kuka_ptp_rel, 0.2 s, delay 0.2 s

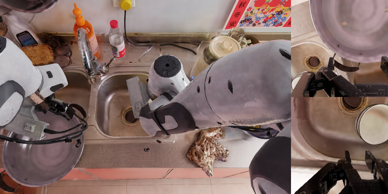R joints 46 17 -14 -142 -1 166 107, 445 -55 45, 16 1 -99, 96 23 16, 31. L joints -33 -32 33 -163 23 133 -6, 343 279 183, 2 0 -100, 29 96 1, 79. Camera 93 8 818, 44 -2 -90, -2 -100 1

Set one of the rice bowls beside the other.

R: PTP_REL {A1 -0.24, A2 3.28, A3 0.99, A4 1.85, A5 1.54, A6 2.09, A7 0.69}
R: GRIP(31.8)
L: PTP_REL {A1 1.40, A2 -1.60, A3 0.96, A4 0.55, A5 0.83, A6 -2.23, A7 1.09}
L: GRIP(79.1)
